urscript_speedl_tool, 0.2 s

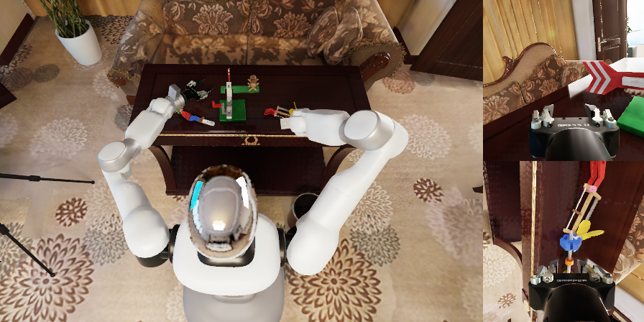R 316 1003 793, 30 73 62, -13 -61 78, 38. L -161 996 1007, 63 23 74, 73 14 -67, 63. Camera 1054, 1 87 49, 100 -1 0

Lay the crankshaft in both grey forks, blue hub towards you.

speedl(in_tool([-0.028, 0.016, 0.022, 0.00, -0.06, 0.03]), a=5) # right
rq_move(160) # right
speedl(in_tool([0.000, 0.000, 0.000, 0.00, 0.00, 0.00]), a=5) # left
rq_move(93) # left
